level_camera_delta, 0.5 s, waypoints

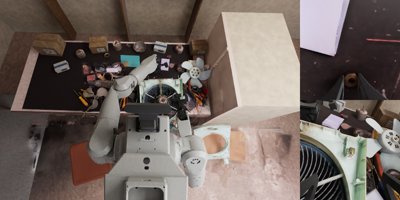R 250 1168 444, 0 35 94, 96 -28 10, 89. L 83 1291 728, 13 99 3, 18 0 -98, 19. Camera 1304, 1 95 32, 100 -1 0

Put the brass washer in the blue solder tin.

R501498501500500500499 L480409485504505503481
